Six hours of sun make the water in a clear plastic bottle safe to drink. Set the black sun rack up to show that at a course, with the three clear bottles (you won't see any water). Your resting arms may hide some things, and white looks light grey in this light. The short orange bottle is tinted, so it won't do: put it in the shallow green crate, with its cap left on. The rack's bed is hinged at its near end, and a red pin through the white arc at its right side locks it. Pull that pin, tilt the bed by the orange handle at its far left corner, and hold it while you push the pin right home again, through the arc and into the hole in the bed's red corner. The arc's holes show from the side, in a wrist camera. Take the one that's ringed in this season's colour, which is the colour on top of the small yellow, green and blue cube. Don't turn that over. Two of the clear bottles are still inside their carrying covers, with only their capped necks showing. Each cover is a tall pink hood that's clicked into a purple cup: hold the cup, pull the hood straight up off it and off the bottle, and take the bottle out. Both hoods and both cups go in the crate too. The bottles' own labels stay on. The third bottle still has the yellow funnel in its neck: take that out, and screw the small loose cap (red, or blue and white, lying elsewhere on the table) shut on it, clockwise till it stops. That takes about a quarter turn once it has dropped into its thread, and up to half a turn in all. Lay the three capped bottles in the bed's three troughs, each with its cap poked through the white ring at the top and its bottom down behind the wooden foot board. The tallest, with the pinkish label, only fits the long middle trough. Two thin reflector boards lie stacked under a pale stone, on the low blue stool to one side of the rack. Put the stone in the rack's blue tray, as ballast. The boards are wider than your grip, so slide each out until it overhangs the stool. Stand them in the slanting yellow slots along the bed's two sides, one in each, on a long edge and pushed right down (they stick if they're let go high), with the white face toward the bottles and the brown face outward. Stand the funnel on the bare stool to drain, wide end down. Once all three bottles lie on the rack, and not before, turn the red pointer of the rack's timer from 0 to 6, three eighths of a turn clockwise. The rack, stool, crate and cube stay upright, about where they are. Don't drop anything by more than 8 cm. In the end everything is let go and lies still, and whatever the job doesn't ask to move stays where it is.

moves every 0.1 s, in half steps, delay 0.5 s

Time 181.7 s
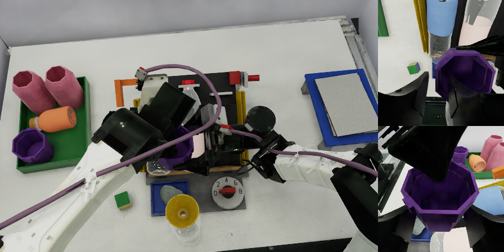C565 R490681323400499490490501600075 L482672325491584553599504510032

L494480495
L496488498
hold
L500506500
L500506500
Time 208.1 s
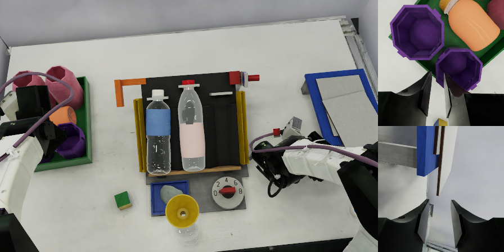C565 R598703326584526547523404513037 L410699336455582535559498581021

R518508502
R518504506
R513500513506498505500
R510494517507498507500
R510492519509498507500
R510492521510498505500
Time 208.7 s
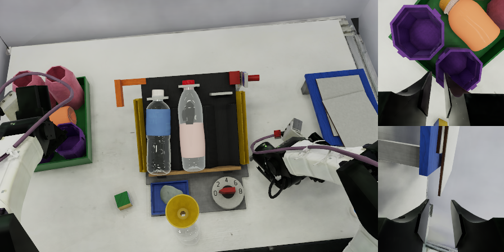C565 R599704325585526546521404515037 L410699336455582535559498581021

R510496519508498505500
R508496519508498505500
R508494521509498507500
R508494521509498507500
R508492521509498507500
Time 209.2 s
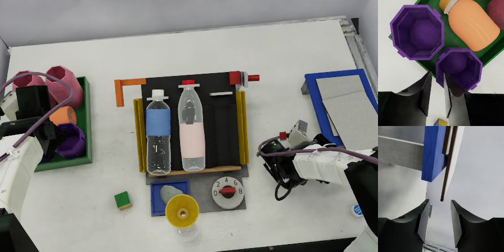C565 R603706325585527546521404517037 L410699336455582535559498581021

R508492521510500505500
R502492518510498505500
R498492516509498507500
R495490512509498507500
R495490510509500507500
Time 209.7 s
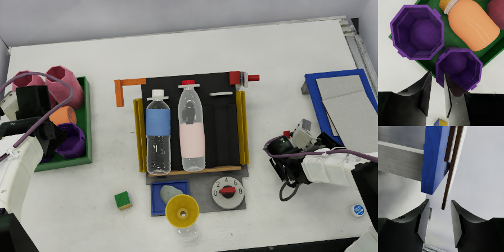C565 R606707327585527546521404518037 L410699336455582535559498581021

R495490508509500507500
R495490508509500507500
R495490508509500507500
R495494508508500505500
R497500506
